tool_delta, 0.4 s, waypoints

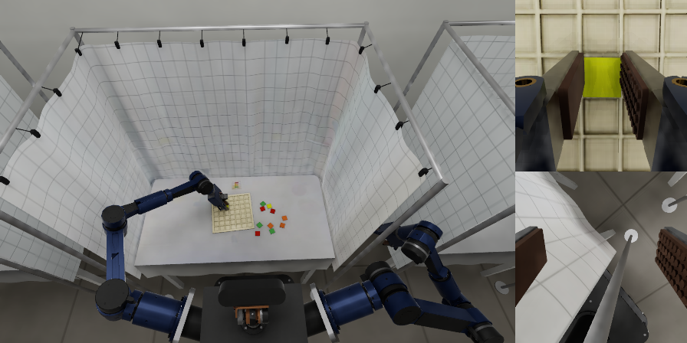R 481 1034 371, -2 96 28, 77 20 -61, 63. L -168 1307 640, 31 95 4, 12 0 -99, 22. Camera 1337, 0 83 55, 100 0 0

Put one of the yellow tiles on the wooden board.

R500500500500500500501 L499500505501500500492
